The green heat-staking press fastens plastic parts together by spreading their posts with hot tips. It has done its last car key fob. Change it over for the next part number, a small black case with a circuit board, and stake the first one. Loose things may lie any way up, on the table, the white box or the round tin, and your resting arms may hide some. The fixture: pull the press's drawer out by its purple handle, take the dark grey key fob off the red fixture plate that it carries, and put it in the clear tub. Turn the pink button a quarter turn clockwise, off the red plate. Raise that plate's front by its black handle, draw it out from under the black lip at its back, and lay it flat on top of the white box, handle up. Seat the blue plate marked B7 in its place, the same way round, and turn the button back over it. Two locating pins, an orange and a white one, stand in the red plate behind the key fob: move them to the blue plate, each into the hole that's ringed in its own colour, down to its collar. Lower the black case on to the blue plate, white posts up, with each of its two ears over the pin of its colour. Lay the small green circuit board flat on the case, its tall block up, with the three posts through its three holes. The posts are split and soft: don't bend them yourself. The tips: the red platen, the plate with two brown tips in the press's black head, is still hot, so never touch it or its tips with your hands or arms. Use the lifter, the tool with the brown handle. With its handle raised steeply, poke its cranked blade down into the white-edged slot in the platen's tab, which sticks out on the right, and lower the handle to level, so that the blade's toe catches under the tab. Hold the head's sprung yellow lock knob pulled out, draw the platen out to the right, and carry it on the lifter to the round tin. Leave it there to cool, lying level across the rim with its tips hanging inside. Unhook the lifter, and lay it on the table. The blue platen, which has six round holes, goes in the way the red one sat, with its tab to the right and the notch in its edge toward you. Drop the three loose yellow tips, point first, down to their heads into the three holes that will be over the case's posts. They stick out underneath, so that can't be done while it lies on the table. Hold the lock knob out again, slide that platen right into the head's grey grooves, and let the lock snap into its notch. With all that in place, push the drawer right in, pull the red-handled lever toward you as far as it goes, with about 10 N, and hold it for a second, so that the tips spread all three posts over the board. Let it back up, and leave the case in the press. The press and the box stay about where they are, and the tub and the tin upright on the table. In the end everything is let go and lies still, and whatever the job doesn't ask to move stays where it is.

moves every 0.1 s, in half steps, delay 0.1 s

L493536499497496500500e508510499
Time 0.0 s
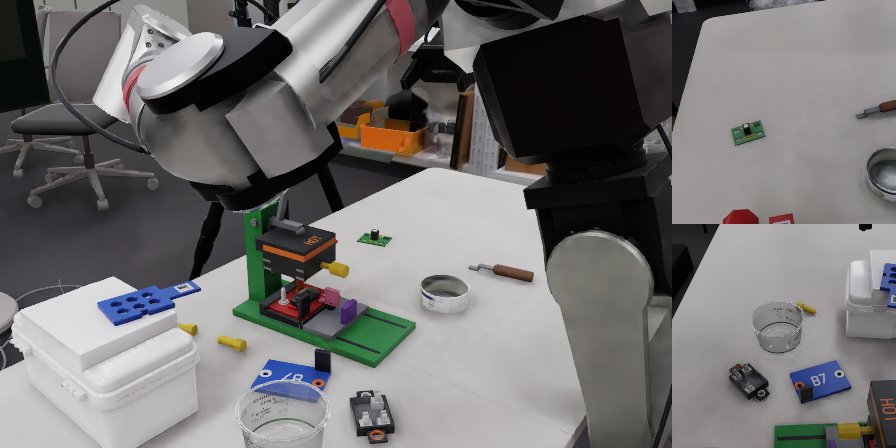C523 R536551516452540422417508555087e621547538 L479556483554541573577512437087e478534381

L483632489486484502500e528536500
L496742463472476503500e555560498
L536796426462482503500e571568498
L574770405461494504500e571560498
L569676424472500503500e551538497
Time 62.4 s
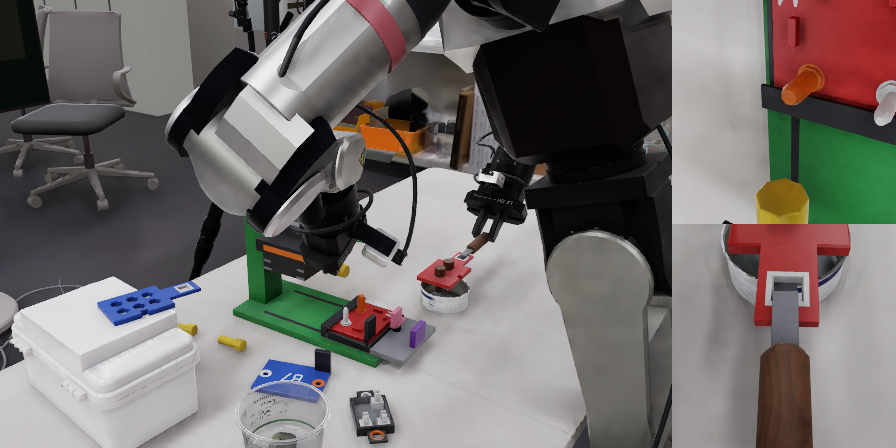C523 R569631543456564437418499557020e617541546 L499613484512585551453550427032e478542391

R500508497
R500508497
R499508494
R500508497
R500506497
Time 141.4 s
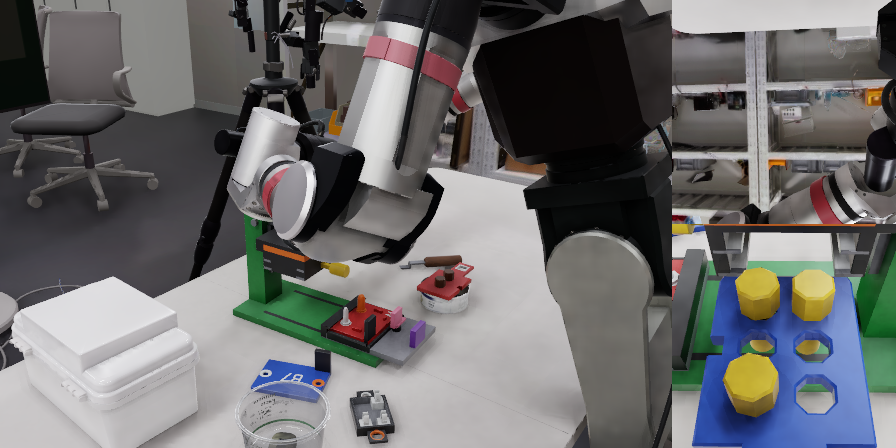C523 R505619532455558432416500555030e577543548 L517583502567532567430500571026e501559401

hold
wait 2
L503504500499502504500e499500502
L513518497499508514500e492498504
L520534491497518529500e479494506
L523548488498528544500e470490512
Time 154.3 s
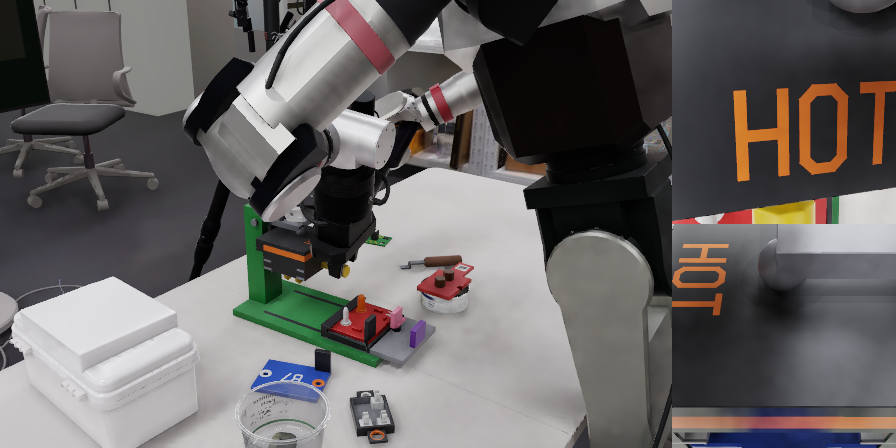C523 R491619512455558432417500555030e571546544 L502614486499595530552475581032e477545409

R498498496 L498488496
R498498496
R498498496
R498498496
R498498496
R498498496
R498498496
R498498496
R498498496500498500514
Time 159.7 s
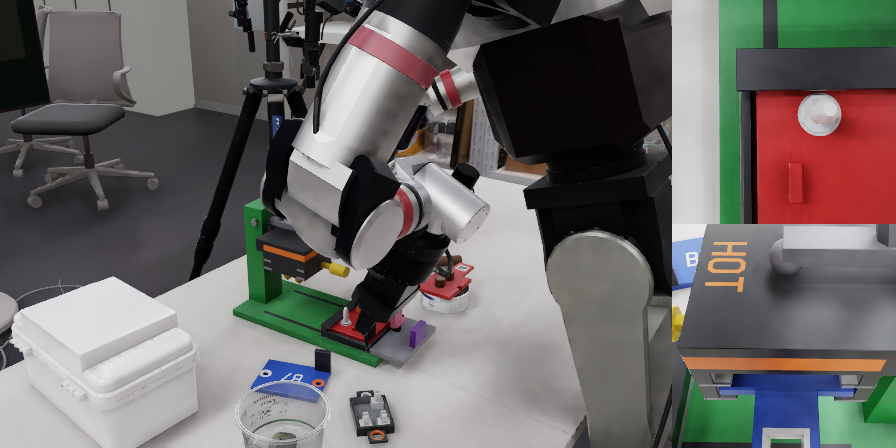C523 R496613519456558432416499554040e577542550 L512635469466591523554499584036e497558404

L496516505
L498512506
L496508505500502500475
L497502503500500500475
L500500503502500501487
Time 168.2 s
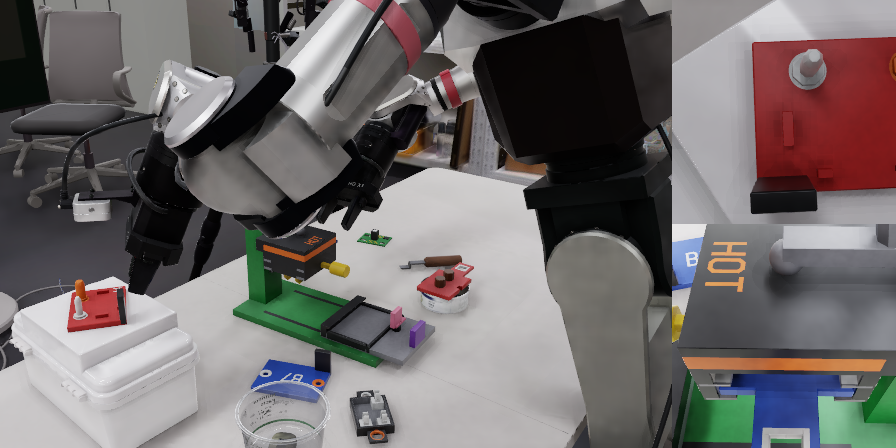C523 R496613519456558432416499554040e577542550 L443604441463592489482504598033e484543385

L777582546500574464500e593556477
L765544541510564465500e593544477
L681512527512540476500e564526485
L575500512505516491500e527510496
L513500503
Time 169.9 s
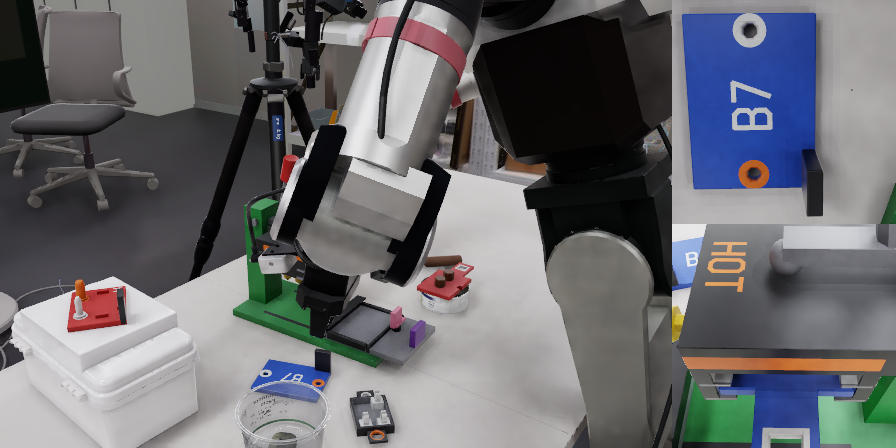C523 R496613519456558432416499554040e577542550 L494625452483598505528500596026e502555385

L501526511
L501526511
L501526508
L501528508
L501522508
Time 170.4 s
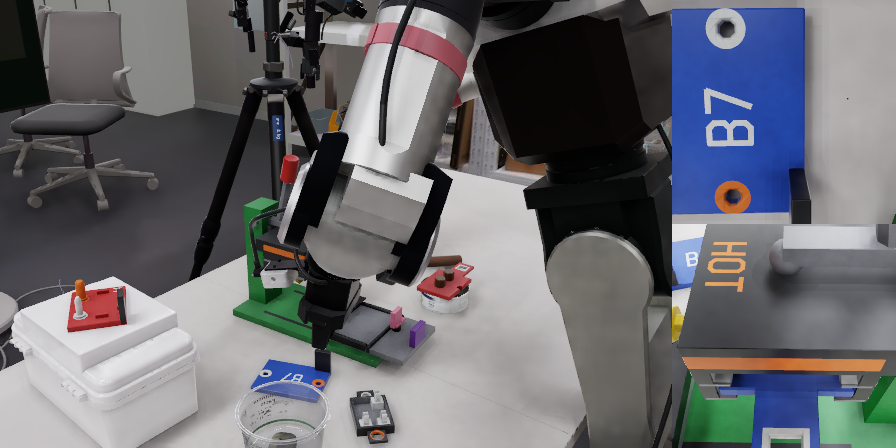C523 R496613519456558432416499554040e577542550 L494632454483598505528500596023e503556388

L499522507
L498526506
L496528505
L498526506
L498526506
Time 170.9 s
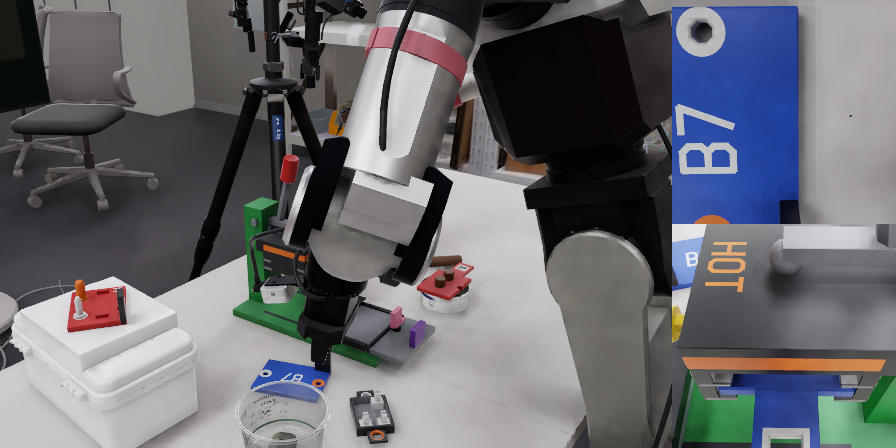C523 R496613519456558432416499554040e577542550 L494639455483598505528500596023e504558390

L499520504
L499514502
L497512503
L499508502500502500477
L500502503500502500477
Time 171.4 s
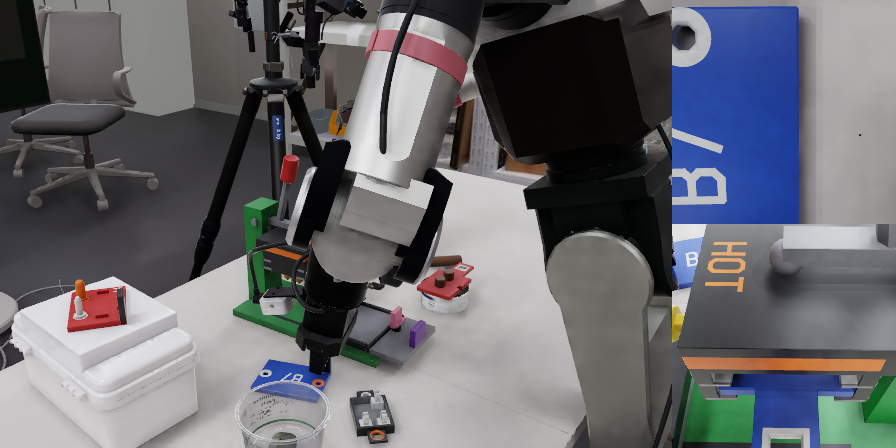C523 R496613519456558432416499554040e577542550 L493643455483598505528500596009e505558392

L500500503500500500491
L502500501500500500493
L502500501501500498493
L502500501501500498493
L502470501
L502440501
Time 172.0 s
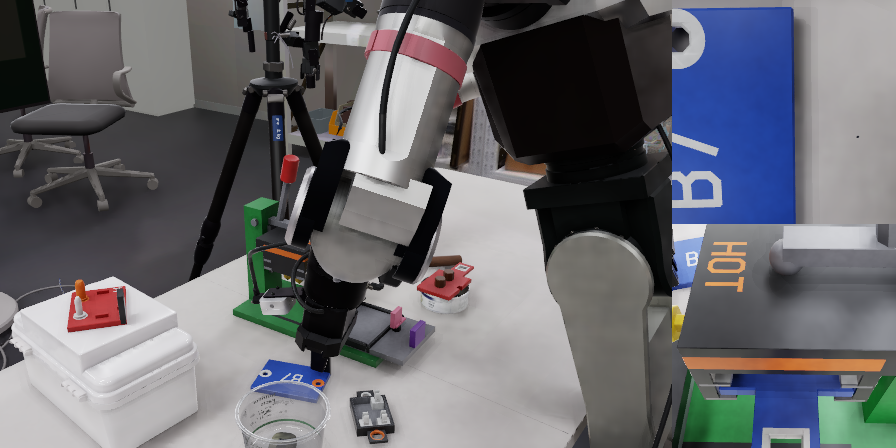C523 R496613519456558432416499554040e577542550 L494640456484599505529500596008e503558392

L508440509501516498493
L522450518501532496493
L526460521501536496493
L526470521503536497493
L528476520503538497493
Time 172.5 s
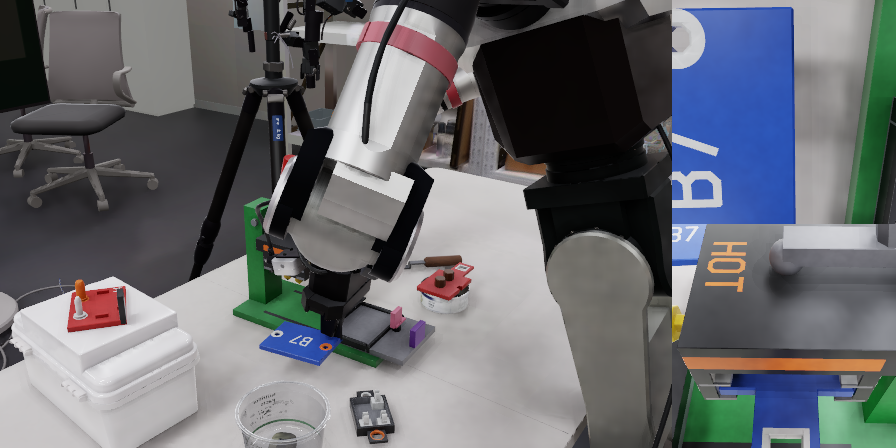C523 R496613519456558432416499554040e577542550 L499628460488599510552498586008e499556391

L526476519501538496493
L514486511500522497493
L502494504
hold
hold
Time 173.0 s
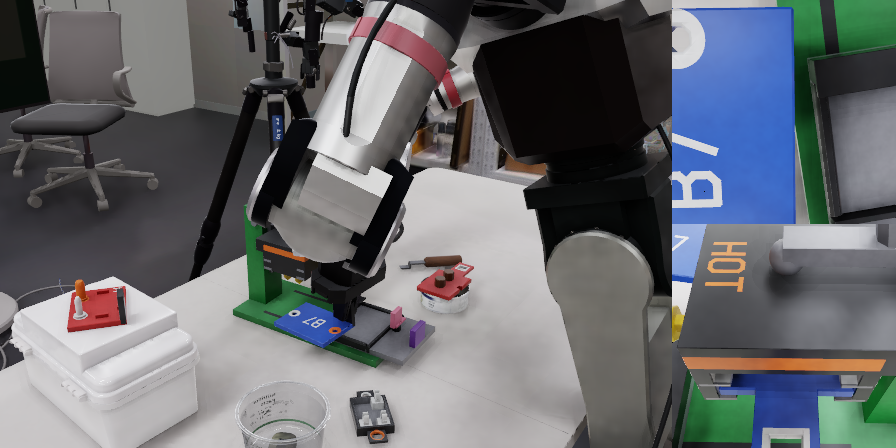C523 R496613519456558432416499554040e577542550 L502625462492599512565496576008e496555392

L500500500e498498499
L504502501501510498493e496498499
L507504503500520497493e492498504
L511504506498526496493e488498511
L512504510498534496493e485496516
L514506511498540493493e482496516
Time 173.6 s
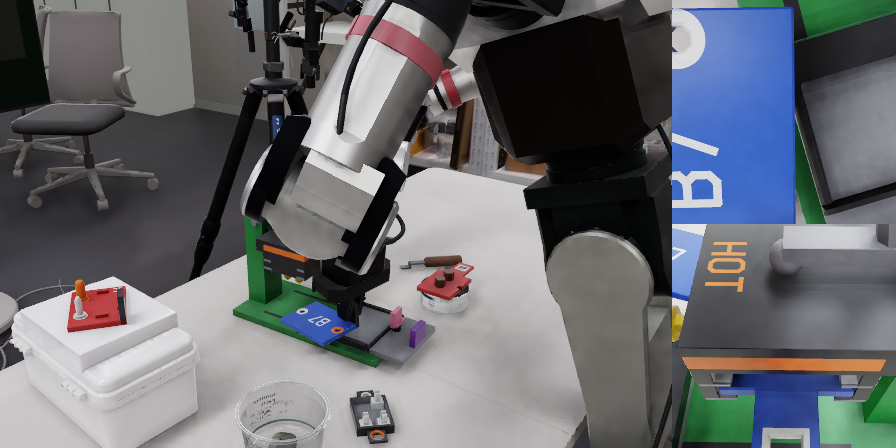C523 R496613519456558432416499554040e577542550 L505626463497599512579495561008e493554394

L515508510498544493493e479494519
L515506510499548494493e478492521
L515506510501552493493e478492521
L514506511502552491493e477490522
L512504510502552491493e476490524
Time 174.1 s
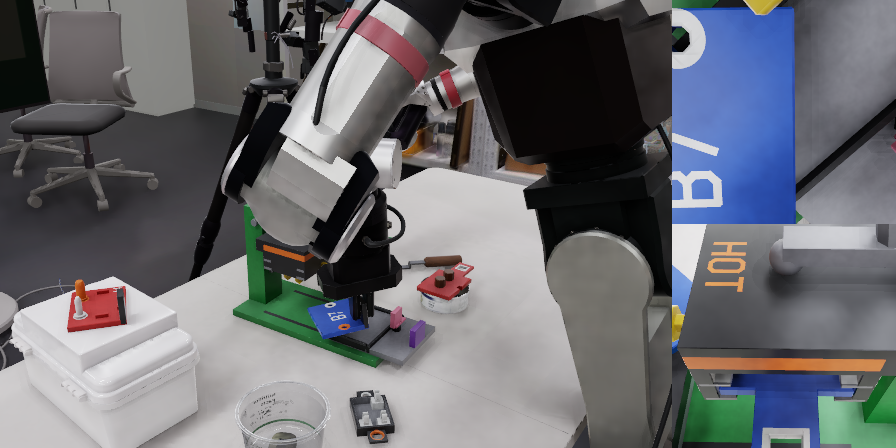C523 R496613519456558432416499554040e577542550 L510628466510599509598488518008e488552399

L511502509503552493493e476488524
L508502509503548493493e477488522
L507502508503546493493e480488522
L504500508505544494493e481488521
L502500507505540494493e481488518
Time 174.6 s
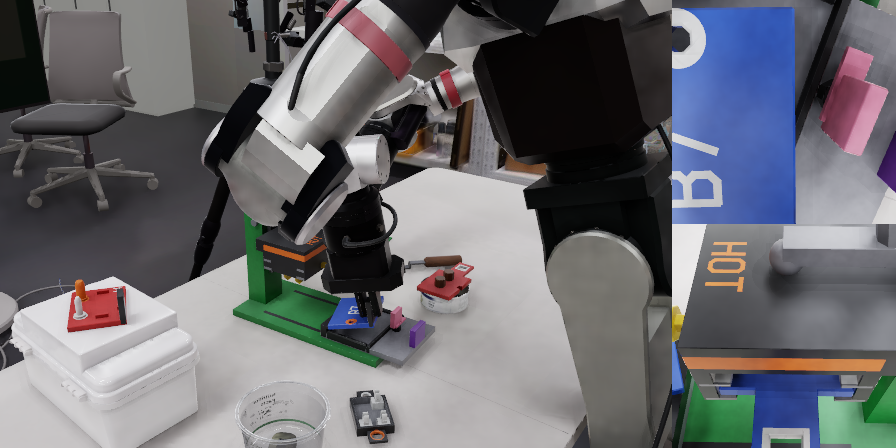C523 R496613519456558432416499554040e577542550 L512628468521598505594481472008e482549405

L501498506505534494493e485488516
L499498504507528495493e487490513
L499500504505522497493e488492511
L499500504503516497493e491494511
L499500504501510498493e497496507
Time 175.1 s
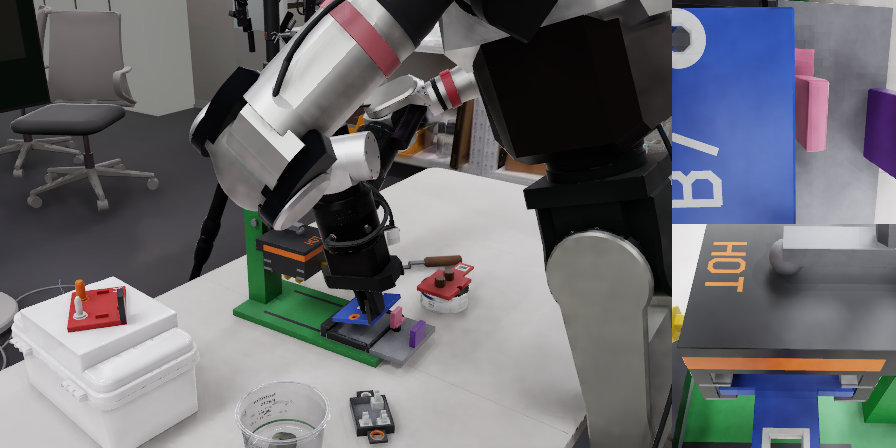C523 R496613519456558432416499554040e577542550 L512628469527596503583479448008e479547408

Le497498503
hold
hold
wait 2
L500502500
L500506500
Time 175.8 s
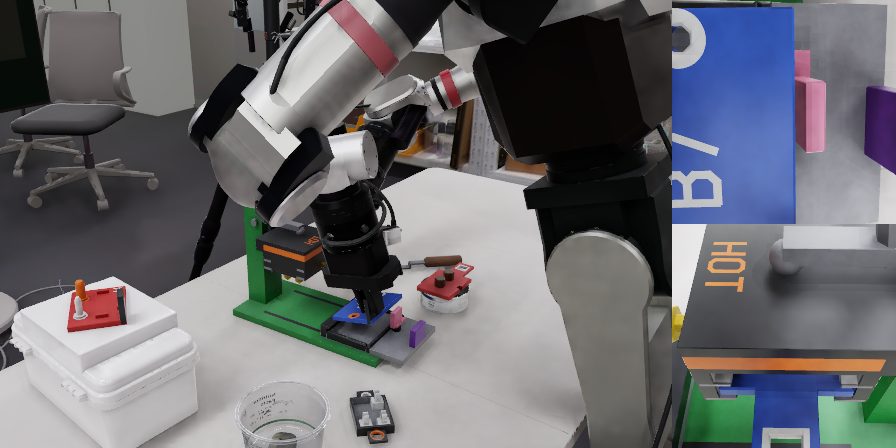C523 R496613519456558432416499554040e577542550 L512628469527596503582479447008e479547409

L502508501
L503508500
L501508498
L501510498
L501510498
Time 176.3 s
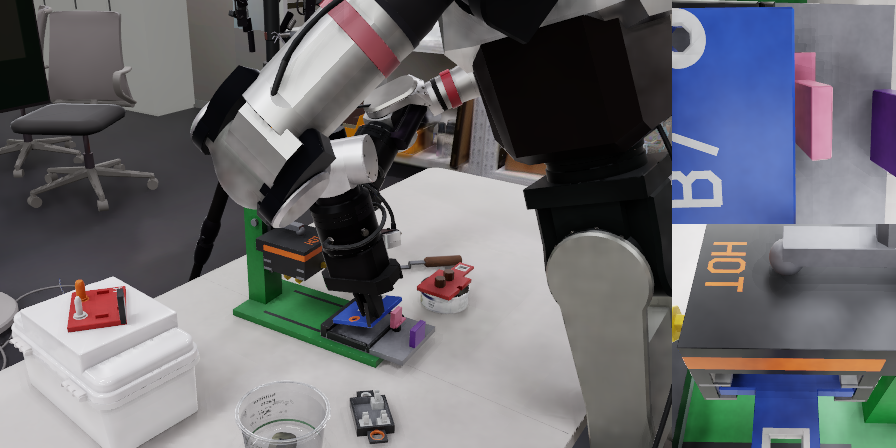C523 R496613519456558432416499554040e577542550 L512630469527596503582479447008e479547409

L501510498
L501510498
L501508498
L501506498
L500506500
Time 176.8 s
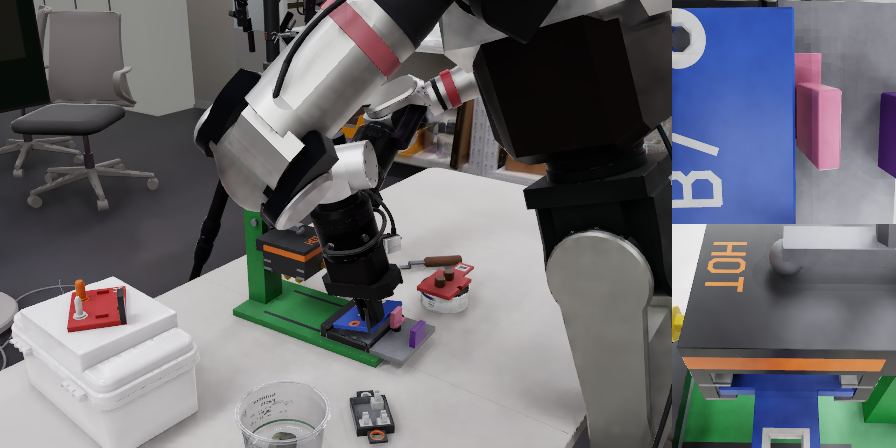C523 R496613519456558432416499554040e577542550 L513632469527596503582479447008e480548410

L501508498
L501510498
L501510498
L499508502502500504493
L497508500503500505493
